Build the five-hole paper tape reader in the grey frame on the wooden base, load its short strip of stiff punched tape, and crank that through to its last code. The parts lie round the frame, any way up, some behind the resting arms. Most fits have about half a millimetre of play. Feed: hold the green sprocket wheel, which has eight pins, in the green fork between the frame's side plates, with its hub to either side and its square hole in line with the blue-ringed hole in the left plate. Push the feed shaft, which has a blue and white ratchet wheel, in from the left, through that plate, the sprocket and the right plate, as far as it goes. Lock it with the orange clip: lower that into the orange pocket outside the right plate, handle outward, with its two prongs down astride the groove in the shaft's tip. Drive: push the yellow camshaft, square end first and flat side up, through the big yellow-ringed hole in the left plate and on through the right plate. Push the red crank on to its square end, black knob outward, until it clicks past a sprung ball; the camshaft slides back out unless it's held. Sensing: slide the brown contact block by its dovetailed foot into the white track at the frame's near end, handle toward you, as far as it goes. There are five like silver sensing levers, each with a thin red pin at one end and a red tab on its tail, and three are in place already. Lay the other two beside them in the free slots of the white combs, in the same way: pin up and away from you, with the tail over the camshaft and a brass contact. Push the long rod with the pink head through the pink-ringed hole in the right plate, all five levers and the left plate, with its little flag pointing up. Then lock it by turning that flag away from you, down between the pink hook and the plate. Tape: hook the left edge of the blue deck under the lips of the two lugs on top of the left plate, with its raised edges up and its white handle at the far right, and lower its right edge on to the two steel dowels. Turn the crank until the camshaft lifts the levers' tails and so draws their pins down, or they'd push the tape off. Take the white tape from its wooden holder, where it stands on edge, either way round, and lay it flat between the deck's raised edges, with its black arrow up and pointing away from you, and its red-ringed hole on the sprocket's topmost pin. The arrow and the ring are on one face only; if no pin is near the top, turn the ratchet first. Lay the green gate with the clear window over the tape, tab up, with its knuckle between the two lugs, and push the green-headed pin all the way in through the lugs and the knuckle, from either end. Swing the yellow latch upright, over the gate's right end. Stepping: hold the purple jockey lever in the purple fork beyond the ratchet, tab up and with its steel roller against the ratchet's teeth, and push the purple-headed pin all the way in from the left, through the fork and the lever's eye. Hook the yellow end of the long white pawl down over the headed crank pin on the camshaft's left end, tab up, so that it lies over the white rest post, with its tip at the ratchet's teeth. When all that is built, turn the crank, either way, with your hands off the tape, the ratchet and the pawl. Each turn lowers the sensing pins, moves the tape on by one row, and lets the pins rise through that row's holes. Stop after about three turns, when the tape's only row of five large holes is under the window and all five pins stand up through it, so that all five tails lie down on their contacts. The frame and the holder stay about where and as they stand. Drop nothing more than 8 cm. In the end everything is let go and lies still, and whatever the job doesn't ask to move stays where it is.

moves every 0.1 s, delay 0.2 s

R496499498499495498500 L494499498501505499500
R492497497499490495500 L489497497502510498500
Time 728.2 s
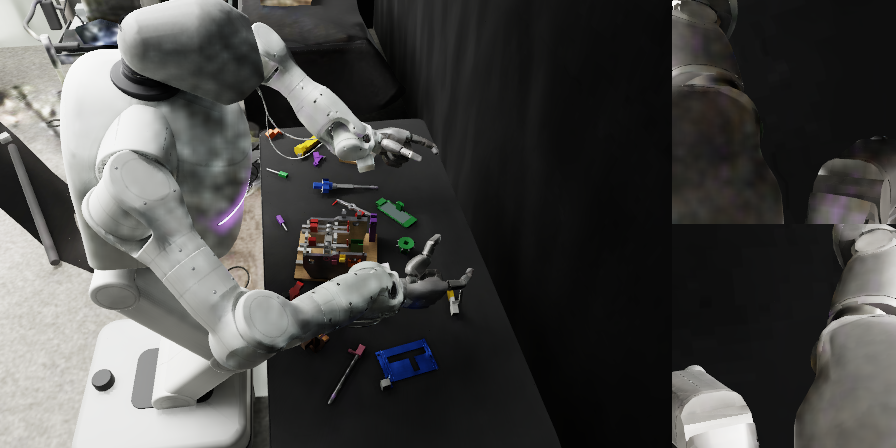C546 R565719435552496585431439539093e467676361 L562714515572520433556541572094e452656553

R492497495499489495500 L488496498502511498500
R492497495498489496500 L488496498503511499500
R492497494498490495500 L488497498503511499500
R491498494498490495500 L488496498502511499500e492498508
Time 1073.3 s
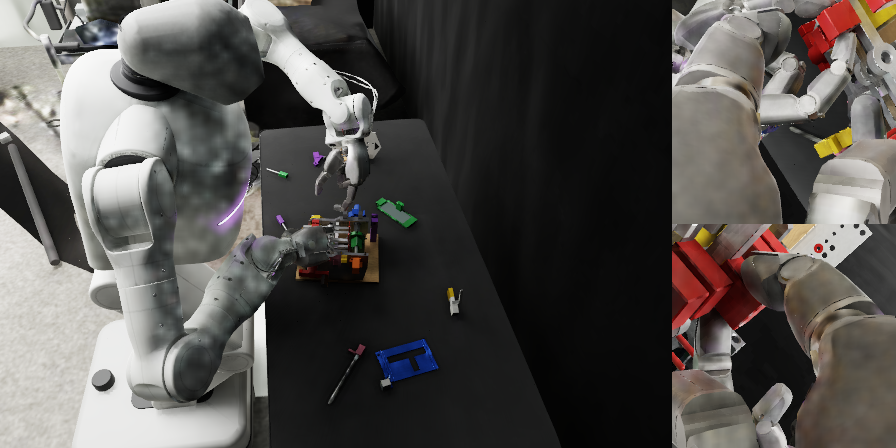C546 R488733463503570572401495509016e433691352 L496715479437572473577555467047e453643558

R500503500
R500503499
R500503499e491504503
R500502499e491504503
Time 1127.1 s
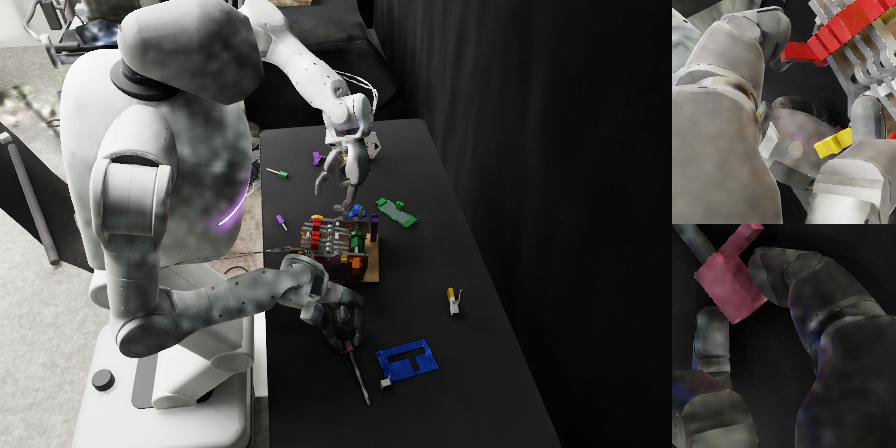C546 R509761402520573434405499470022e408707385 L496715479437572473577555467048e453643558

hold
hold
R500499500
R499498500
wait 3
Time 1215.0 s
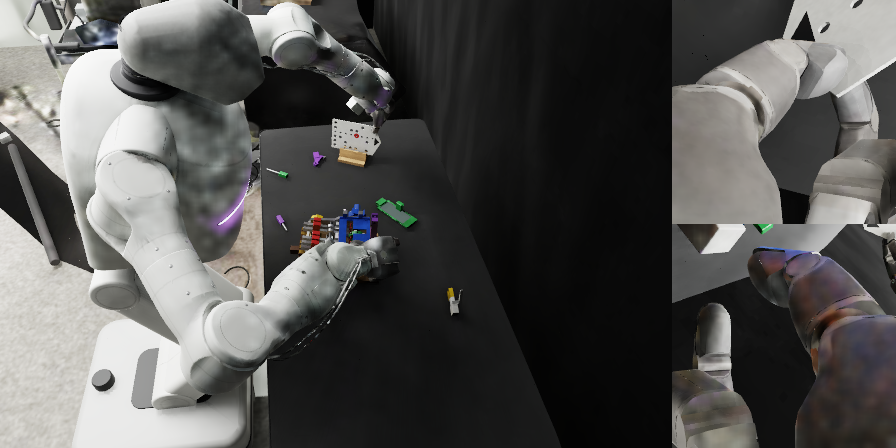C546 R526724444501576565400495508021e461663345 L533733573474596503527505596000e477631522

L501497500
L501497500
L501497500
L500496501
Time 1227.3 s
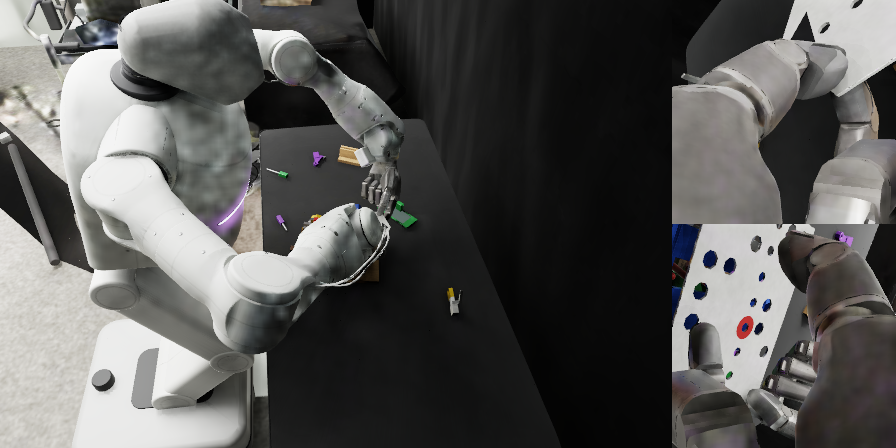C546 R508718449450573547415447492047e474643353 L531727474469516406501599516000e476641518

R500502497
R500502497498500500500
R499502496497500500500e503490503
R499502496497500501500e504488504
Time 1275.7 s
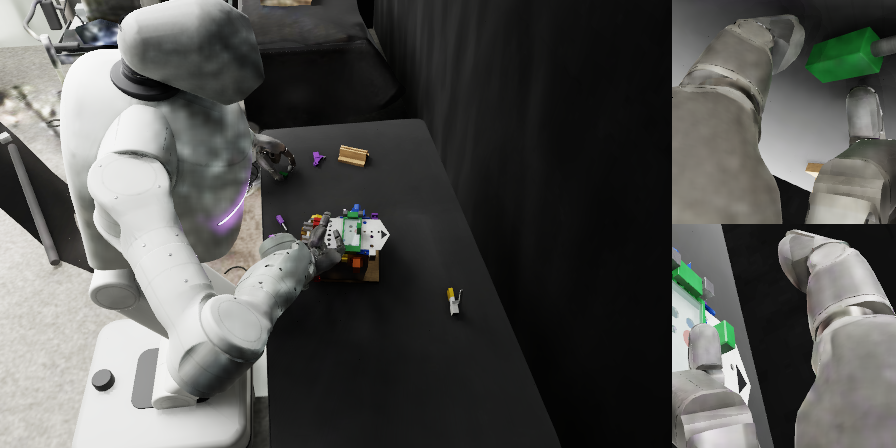C546 R498713454508501600470405503048e461654342 L461760553535592482549498587028e404648573

hold
hold
hold
L500501499
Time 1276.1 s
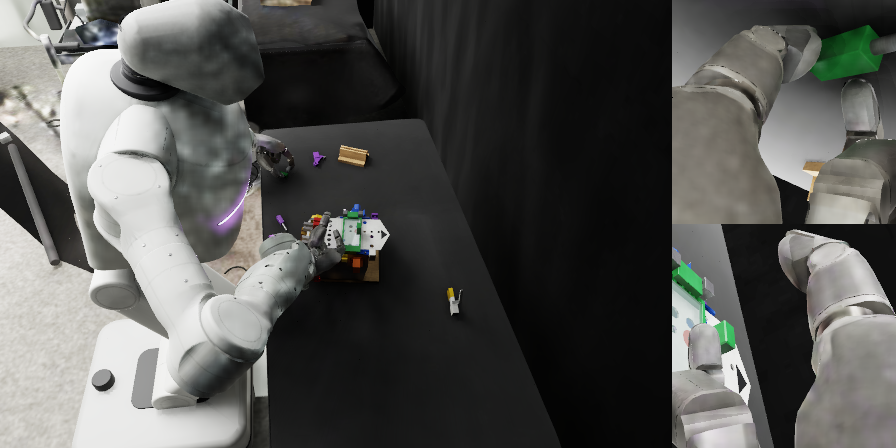C546 R498713454508501600470405503048e461654342 L461760553535592482549498587021e404649573

hold
L501501500
L501502500
hold
L500501499
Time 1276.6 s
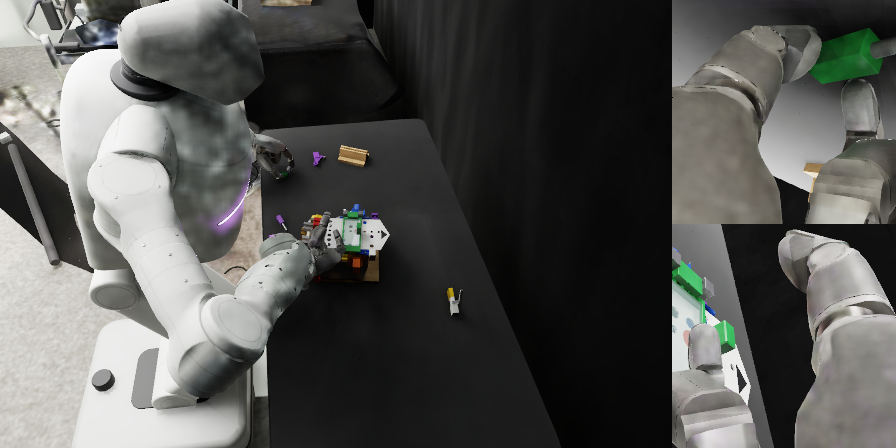C546 R498713454508501600470405503048e461654342 L461760553535592482549498587021e404649573

L500501500e492503498
L500502500e490504498
L495504499
L499502499
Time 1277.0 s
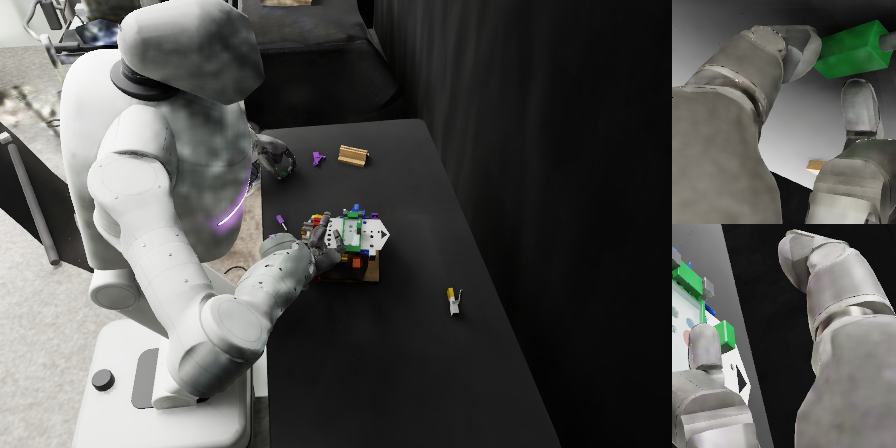C546 R498713454508501600470405503048e461654342 L462761553535592482549498587021e403650573

hold
L501501500
hold
L500500500
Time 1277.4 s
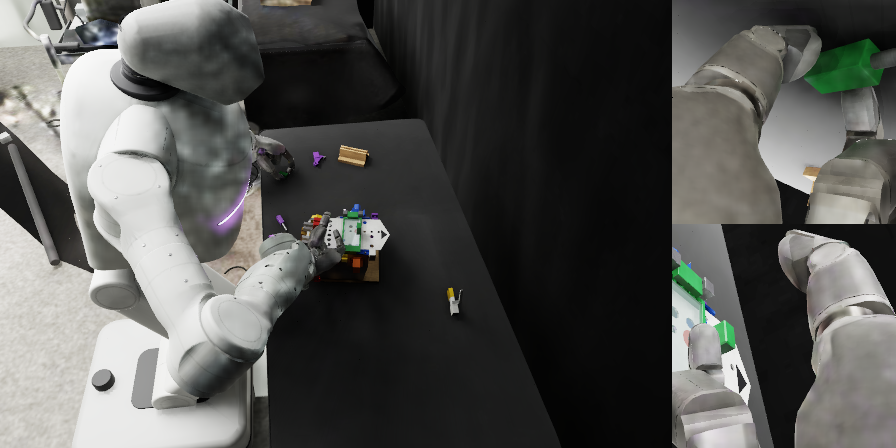C546 R498713454508501600470405503048e461654342 L462761553535592482549498587021e402650573

hold
L500499500
L499499500
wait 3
L500499500
hold
L500499500500500500480
L500499500500500500480
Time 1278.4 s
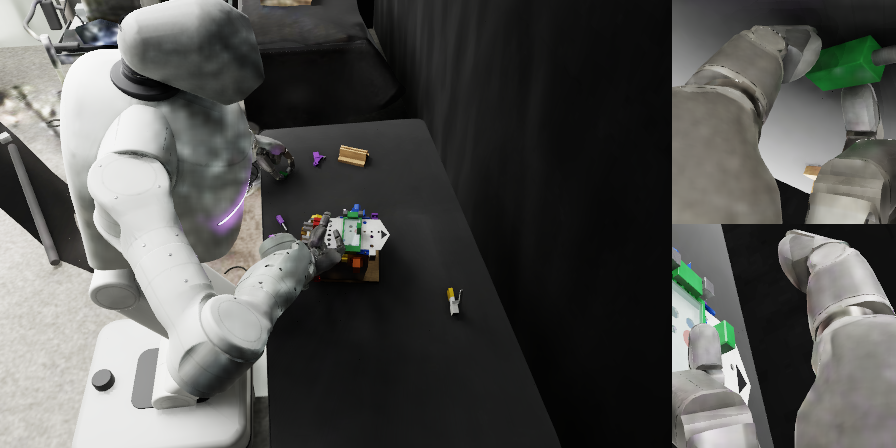C546 R498713454508501600470405503048e461654342 L462761553535592482549498587021e402650573

L500500500500500500492
L500500500500500500492
L500500500500500500492
hold
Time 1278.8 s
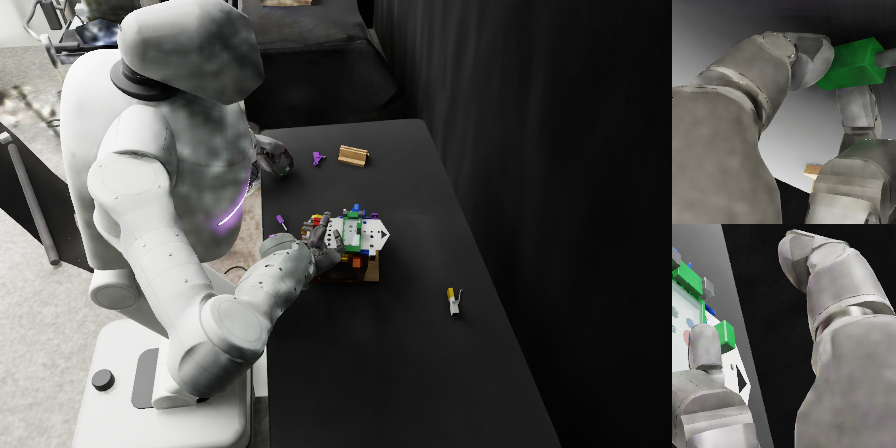C546 R498713454508501600470405503048e461654342 L462760553535592482549499587010e402648573

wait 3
L506481495497497500492
L512462490494495501492
L512474493495495501492
L510490494496496501492
L509494492495497502492
L510494493495497501492
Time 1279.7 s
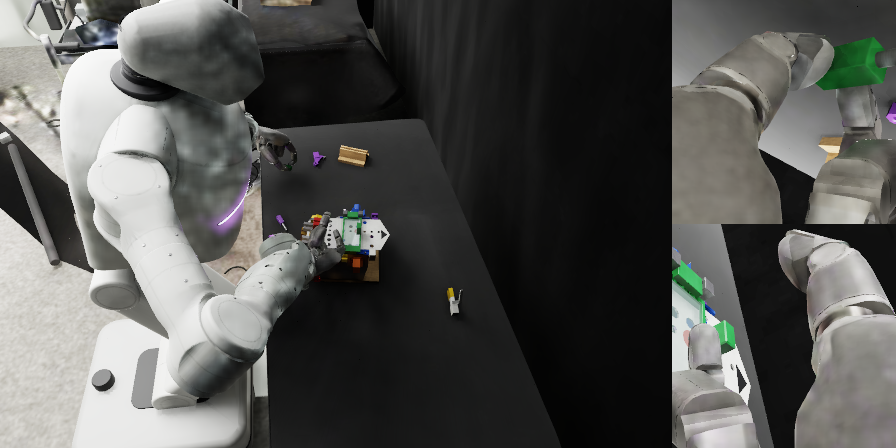C546 R498713454508501600470405503048e461654342 L466750549535591477543506590010e402642575

L510494492495496501492
L509495492495496501492
L509495492496497501492
L509495491496497502492
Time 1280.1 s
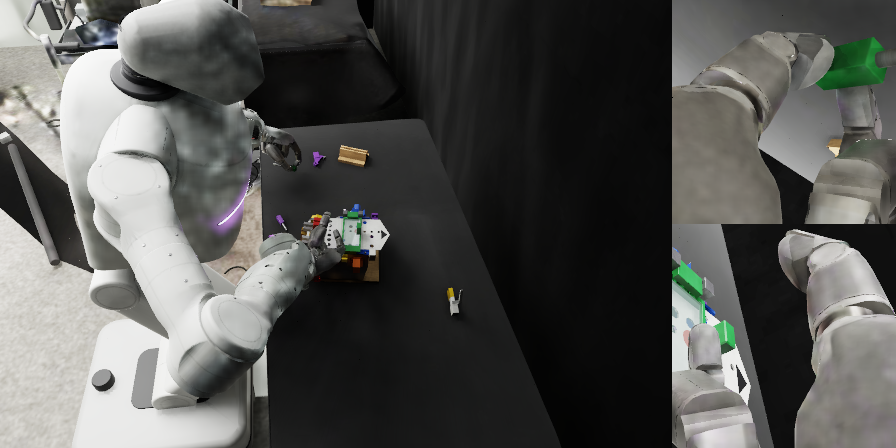C546 R498713454508501600470405503048e461654342 L470747546535590472538514591010e403642575

L510495492495497502492
L510495492495497501492
L510495491496497501492
L509495491496497502492
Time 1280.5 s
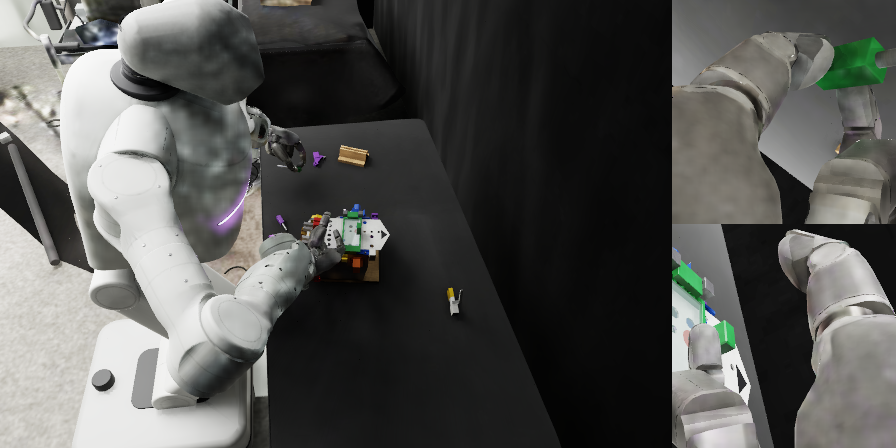C546 R498713454508501600470405503048e461654342 L475745542534588468534520592010e404643575

L507497493496497501492
L507497493496498501492
L509496492496498502492
L510495491497497502492
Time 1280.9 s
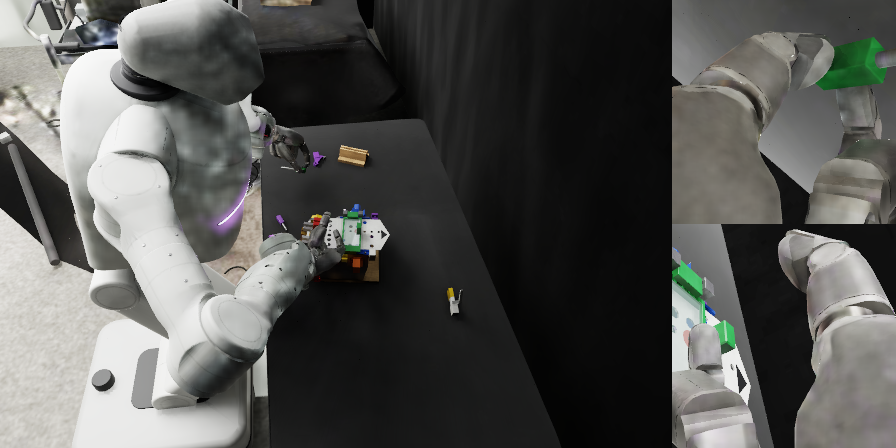C546 R498713454508501600470405503048e461654342 L478743539533587464530526592010e406643575

L510495491496497501492
L515492492497497500492
L510495491496498502492
L516491492496498500492
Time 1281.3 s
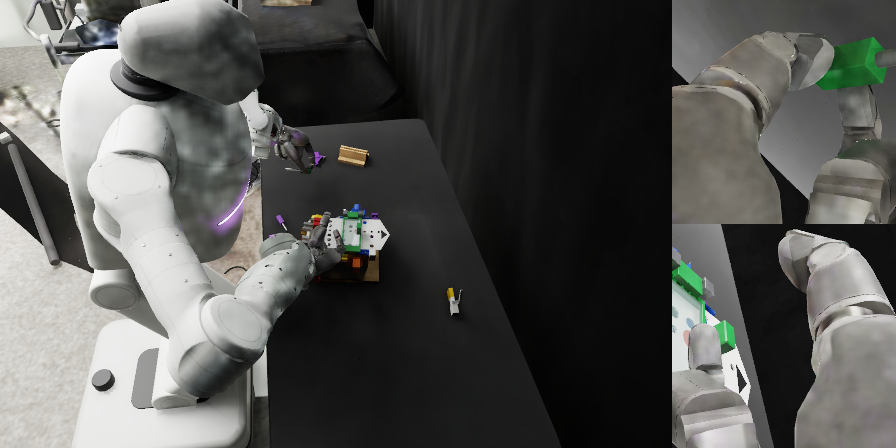C546 R498713454508501600470405503048e461654342 L481742535532586461526531591010e409643575

L507497493498498501493
L509495493498498500493
L513493492497498500493
L510496491496499502493
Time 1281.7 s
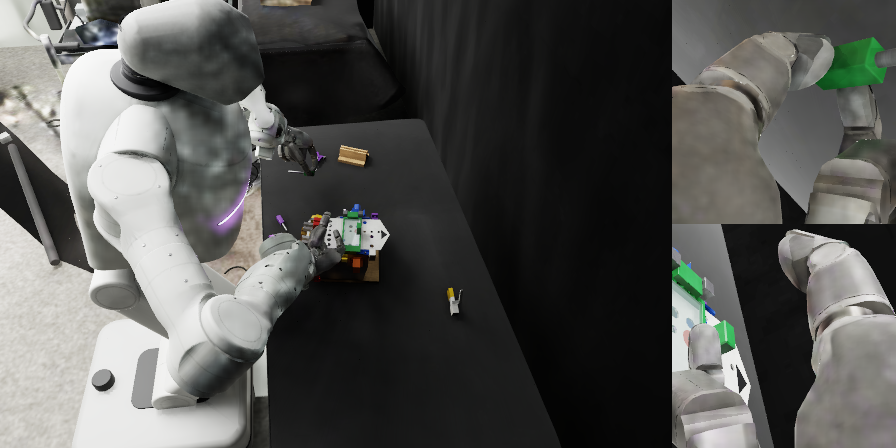C546 R498713454508501600470405503048e461654342 L486740532532585458523536590010e415641575

L512495491496499501493
L510496491497498501493
L510496491497498502493
L512494491496498501493
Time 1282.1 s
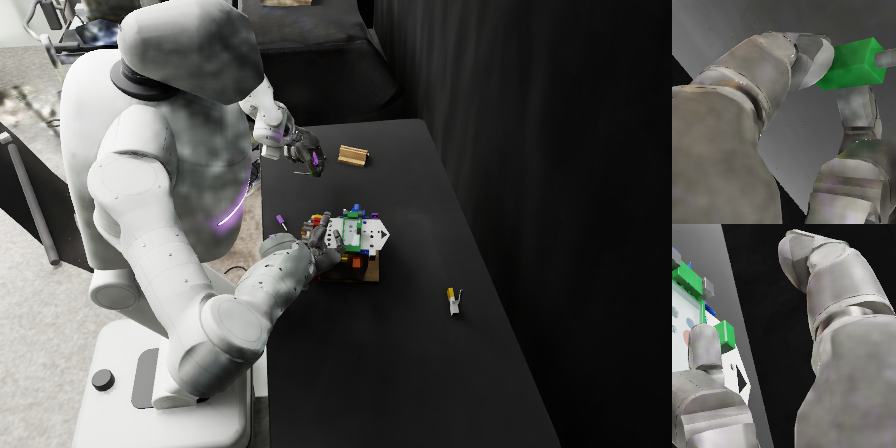C546 R498713454508501600470405503048e461654342 L489738528531583454520541589010e420641574

L509496493497499501493
L508498493498499501493
L510496491497499501493
L510496491497499501493
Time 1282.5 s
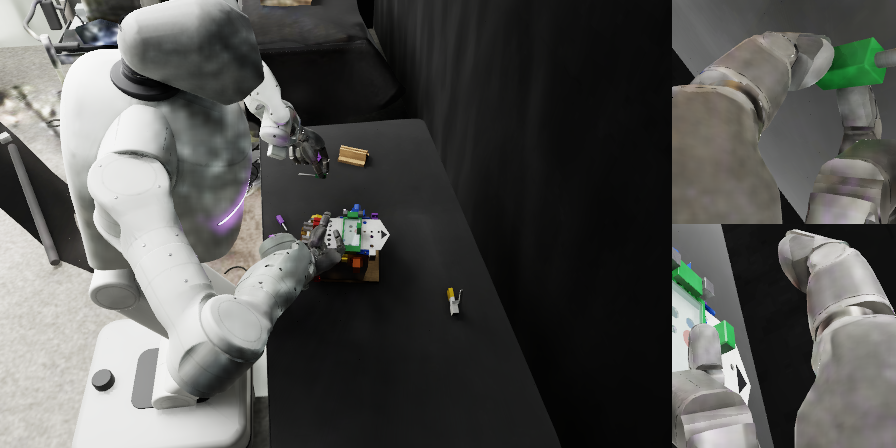C546 R498713454508501600470405503048e461654342 L494737524531582451517545587010e424640573

L510497491497499502493
L510496491496499502493
L510495491497499501493
L510497491497499501493
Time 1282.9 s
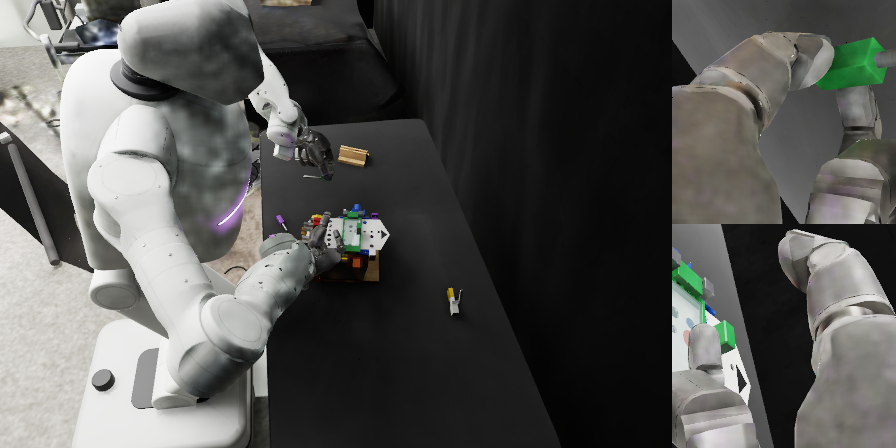C546 R498713454508501600470405503048e461654342 L498735521529580448515550585010e429640572

L509497493
L508497493498500501493e515491495
L509497491497499502493e518490494
L513494490
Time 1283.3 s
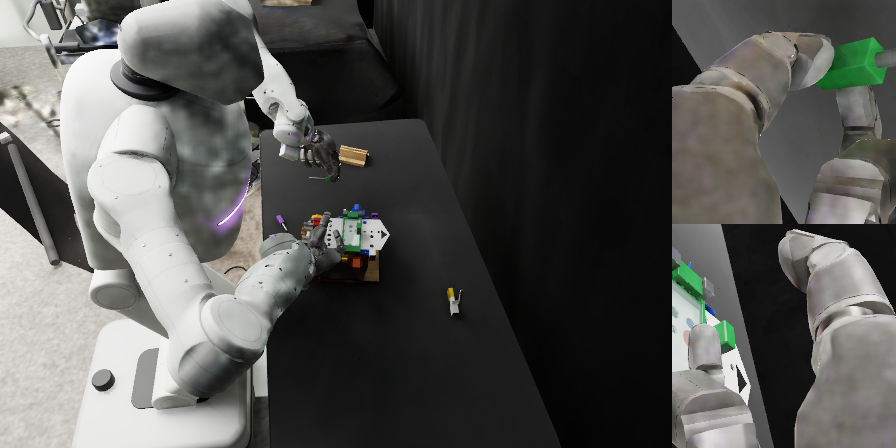C546 R498713454508501600470405503048e461654342 L501734517528579445513554584010e433639571

L511497491498500501493
L510497491497499502493
L510497491497499502493e516491493
L510497490e519489492
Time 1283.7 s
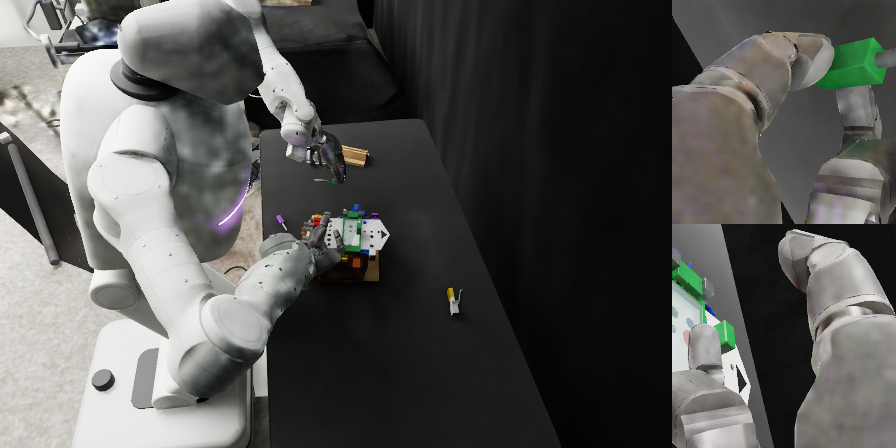C546 R498713454508501600470405503048e461654342 L506732513528577443511556582010e439637568

L511495492499500500493
L508498493
L509498491498499501493
L510497490e516490490
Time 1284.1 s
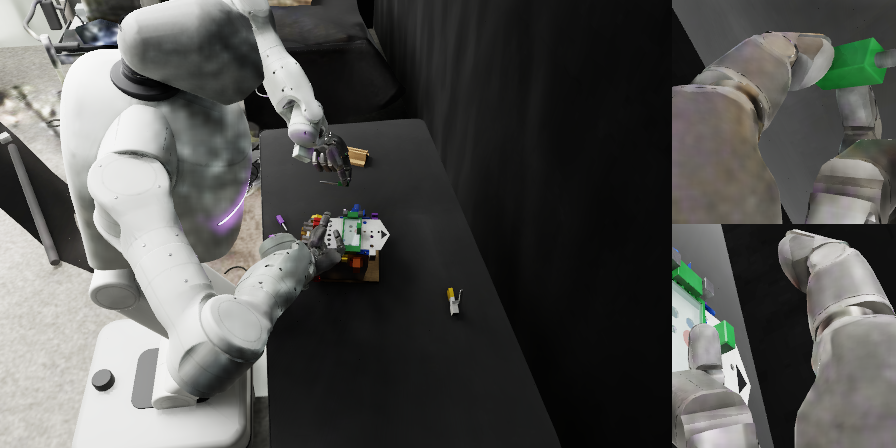C546 R498713454508501600470405503048e461654342 L510731510527577442510558581010e444634565

L509498491498499501493e518487489
L513495490
L510497490499500501493
L510497490498500502493
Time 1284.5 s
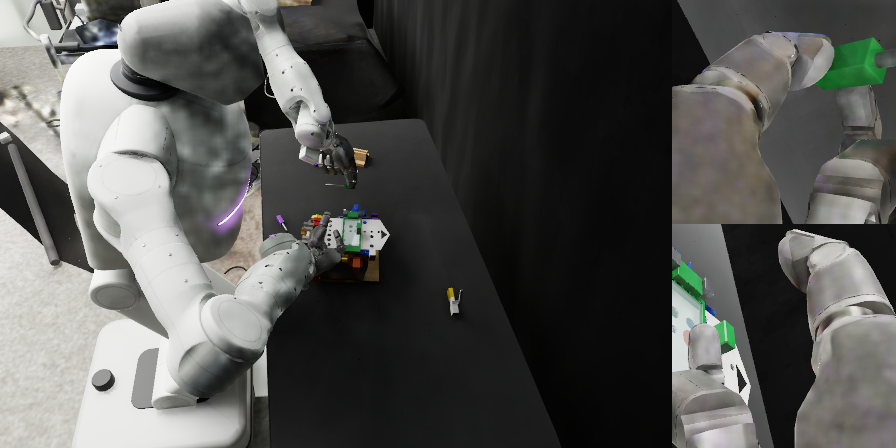C546 R498713454508501600470405503048e461654342 L514730506527575440509560579010e450632562

L508498493e513490490
L507498493e515488488
L511496490499499500493
L510498490
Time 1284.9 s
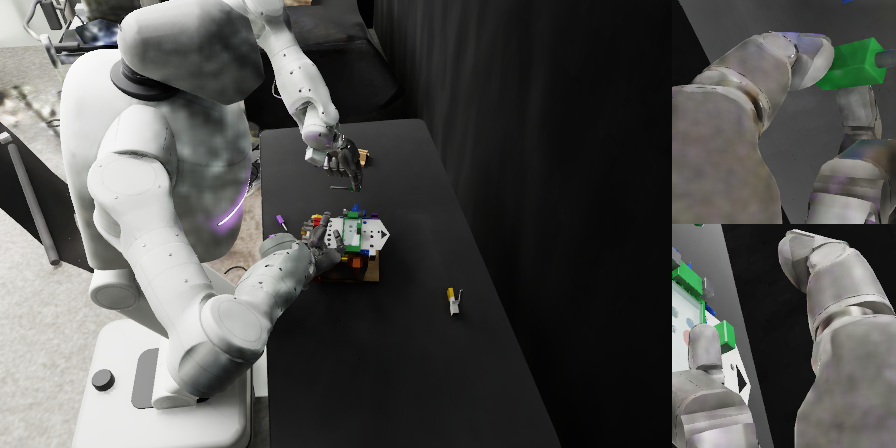C546 R498713454508501600470405503048e461654342 L518729503526575439508562578010e455630558

L509499490e513493487
L510499490499499501493e515490485
L512496490
L510498490
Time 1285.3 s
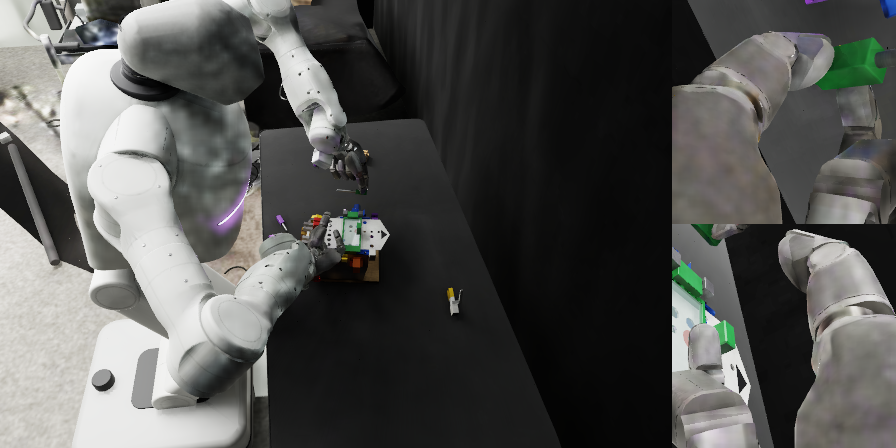C546 R498713454508501600470405503048e461654342 L523729499526574438506563578010e459628554

L507499492499499500493
L507499492e510493487
L509499492500498500493e513490483
L511497490
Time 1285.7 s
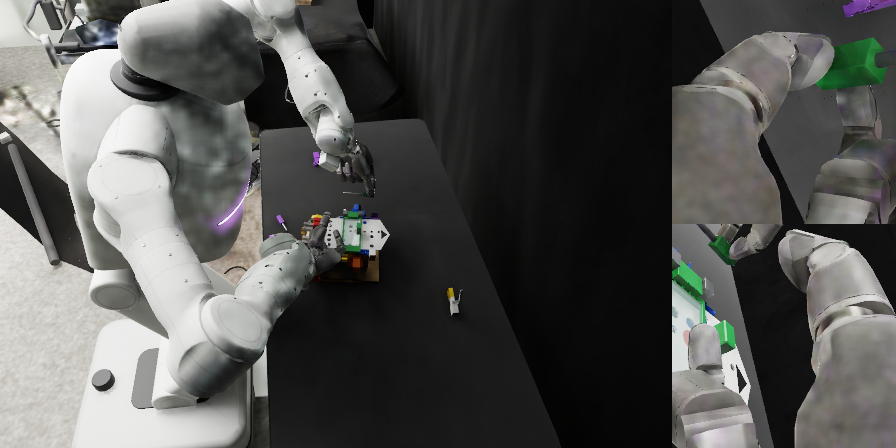C546 R498713454508501600470405503048e461654342 L526729495526574438504563577010e463627549

L510499490
L510499490499498500493
L509499491
L508500492e510493484
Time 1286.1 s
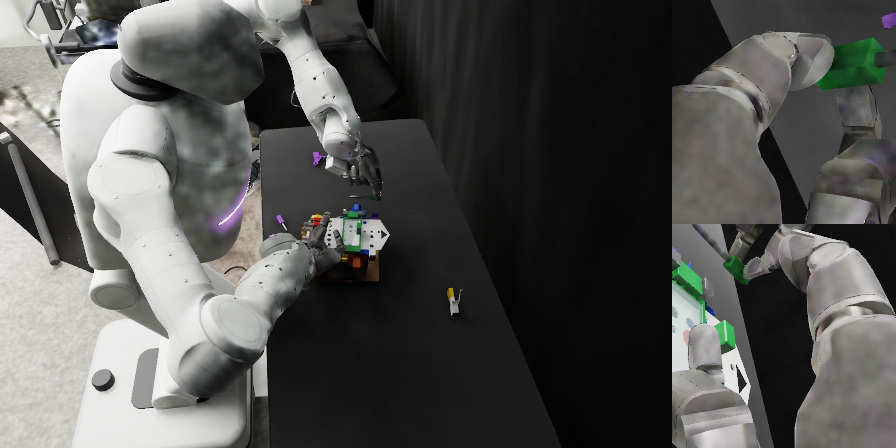C546 R498713454508501600470405503049e461654342 L531727491528573438504563577010e467625543

L508500492e510491482
L508499491500499499493
L504502492
L503503493
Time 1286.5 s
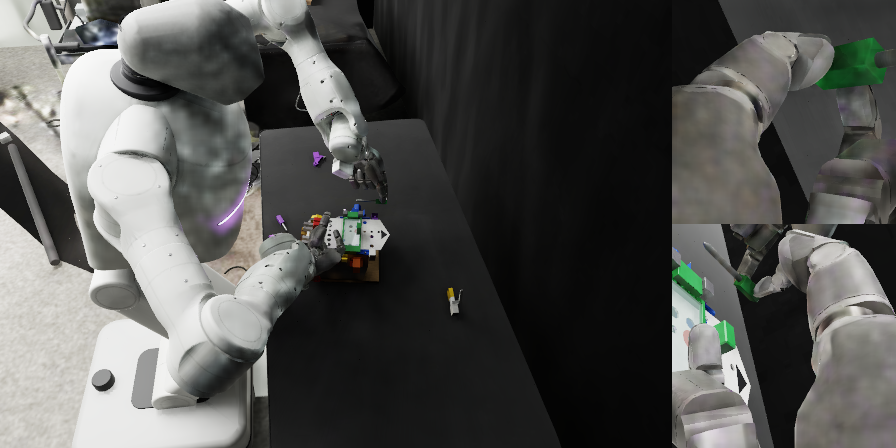C546 R498713454508501600470405503049e461654342 L535727488529573439503563577010e470625539

L504502494500499500493
L503502495e506497488
L502502495e506495488
L504500494500499499493
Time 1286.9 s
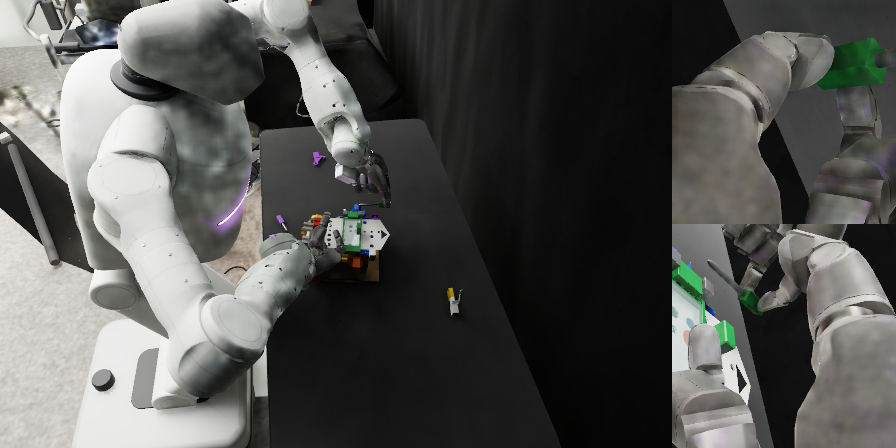C546 R498713454508501600470405503049e461654342 L536729486530573439502563577010e472626536

L503501496
L502502497
L501502497
L501502497e503497491
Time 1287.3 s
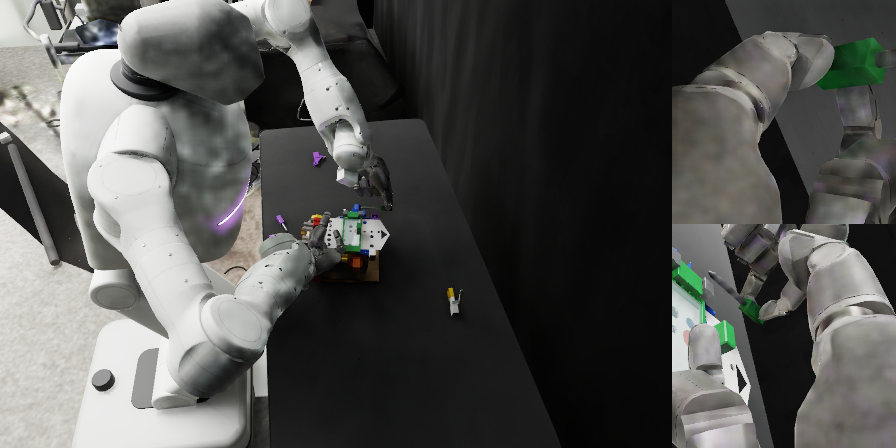C546 R498713454508501600470405503049e461654342 L537729484531573439502563577010e473625532

L502501497e504496490
L503499496
L501501497500499500493
L501501497
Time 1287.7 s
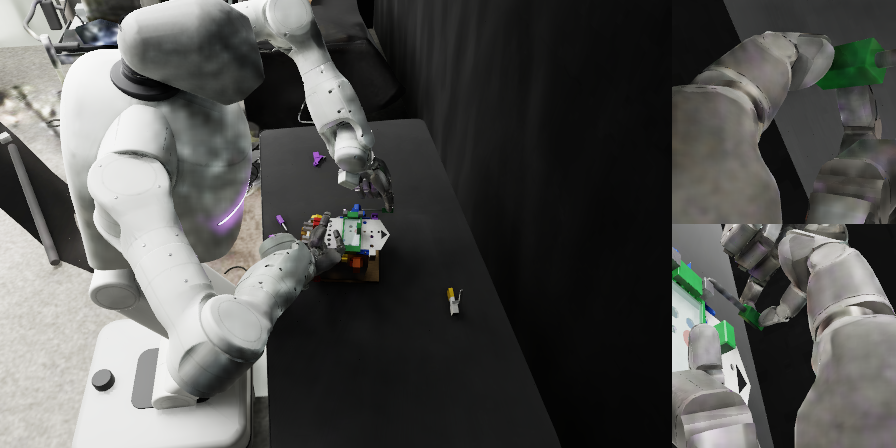C546 R498713454508501600470405503049e461654342 L538730483531573439502563577010e474625530

L502501497
L502501497
L501502496500499500493
L501502497
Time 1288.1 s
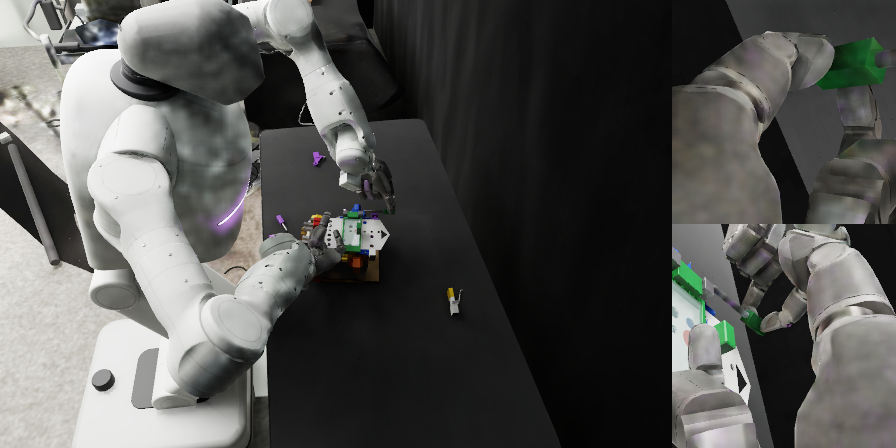C546 R498713454508501600470405503049e461654342 L539730481532573440502563578010e475625528

L501501498e503496492
Le502495493
L501499498
hold
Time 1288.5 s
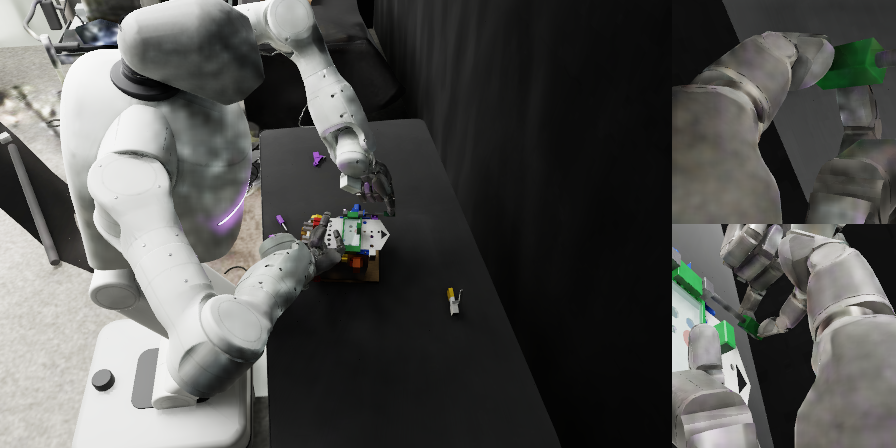C546 R498713454508501600470405503049e461654342 L539730480532573440501563578010e475625527

hold
L500501500
L499502500500499501493
L499502499501499503493
L499502499501499503493
hold
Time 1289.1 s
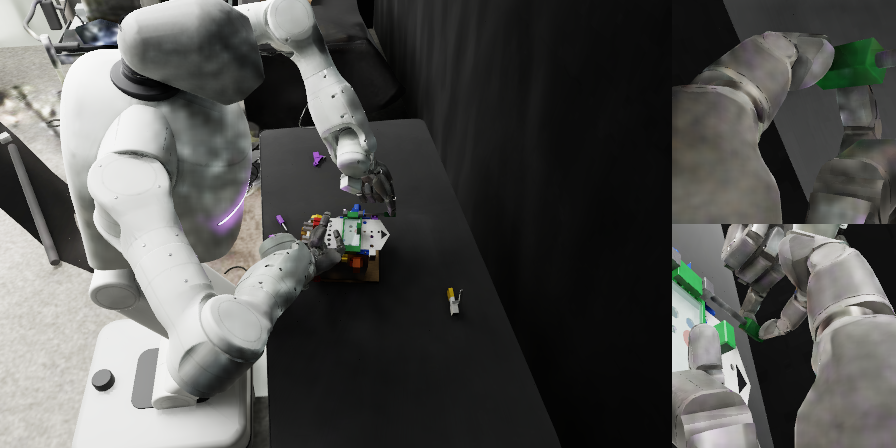C546 R498713454508501600470405503049e461654342 L539731480531575441499562578010e475625526

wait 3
L499501500
L498502500500499501493
L498501500
L497500500
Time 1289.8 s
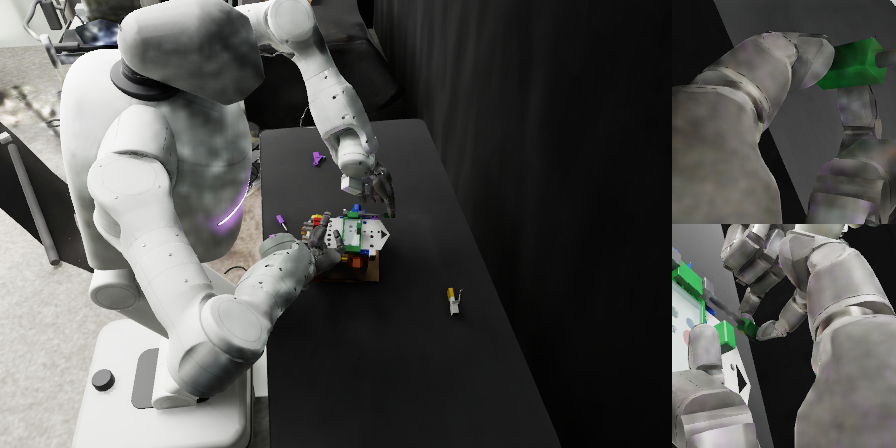C546 R498713454508501600470405503049e461654342 L538732480530575441498562578010e476625525

L497500500e501495496
L497500500e501494495
L497500500
L496500500
